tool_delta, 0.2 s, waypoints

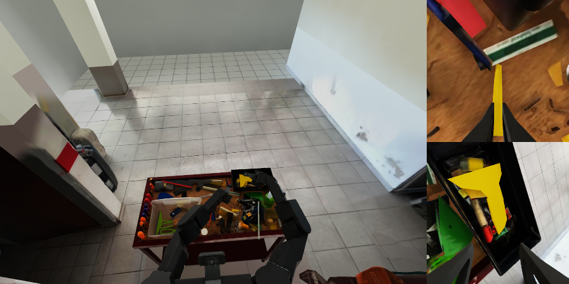R 270 1078 682, -2 85 53, 35 -49 80, 52. L 68 1250 624, 22 94 27, 79 -1 -61, 9. Camera 1264, -2 72 70, 100 2 0

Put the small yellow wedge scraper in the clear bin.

R500500500500500500501 L501499494500500500491
